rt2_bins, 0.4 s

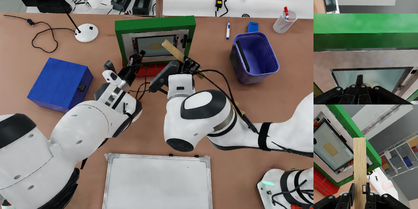R 413 -96 333, 94 -11 -32, 21 -56 80, 24. L 559 69 185, 88 -48 5, -4 2 100, 1. Camera 0 2 927, 38 0 -93, 1 -100 1

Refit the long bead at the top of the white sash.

0 144 152 115 91 105 168 255 128 128 128 128 128 128 255
